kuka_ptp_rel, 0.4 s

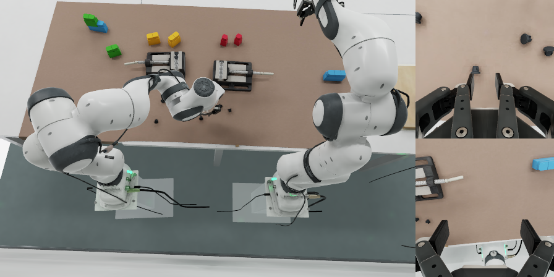R joints 0 -2 -1 -92 -1 86 7, 527 -405 353, -8 -1 -100, -12 -99 2, 88. L joints -7 -8 -57 -141 3 141 -66, 269 -5 67, 14 0 -99, 7 -100 1, 34. Camera -206 -27 1177, 31 0 -95, 4 -100 1

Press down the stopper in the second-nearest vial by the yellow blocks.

L: PTP_REL {A1 8.61, A2 -12.03, A3 -15.86, A4 -4.81, A5 12.90, A6 7.12, A7 -19.72}
